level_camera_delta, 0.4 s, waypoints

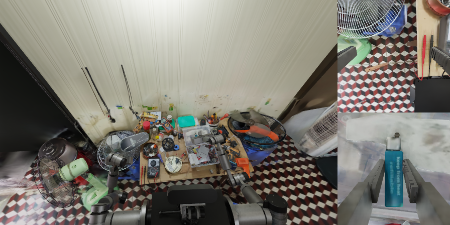R 219 1128 679, -15 80 59, 97 -1 26, 21. L -353 1101 445, -2 96 28, 100 2 3, 92. Camera 1294, -2 76 65, 100 2 0

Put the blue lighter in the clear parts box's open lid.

R523499510504496498479 L499501498500500500500
